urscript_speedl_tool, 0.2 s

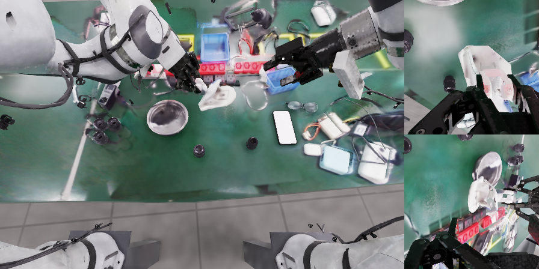R 192 411 381, -69 71 10, -72 -69 -3, 88. L -16 514 437, 48 88 1, 24 -14 96, 36. Camera 722, -1 90 44, 100 1 0

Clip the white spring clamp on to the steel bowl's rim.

speedl(in_tool([-0.119, 0.063, 0.242, -0.66, 0.31, 0.17]), a=5) # right
rq_move(0) # right
speedl(in_tool([0.072, -0.050, -0.079, -0.04, -0.38, 0.18]), a=5) # left
rq_move(255) # left
